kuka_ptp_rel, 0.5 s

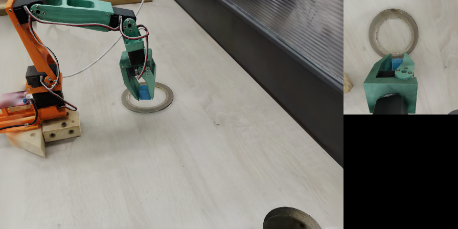R joints 0 -16 25 69 -7, 156 2 50, 12 0 -99, 96 -25 12, 19. Camera 94 -456 367, 17 75 -63, 97 -22 0

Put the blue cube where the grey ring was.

PTP_REL {A1 33.13, A2 0.70, A3 -1.43, A4 0.42, A5 0.11}
GRIP(0.0)
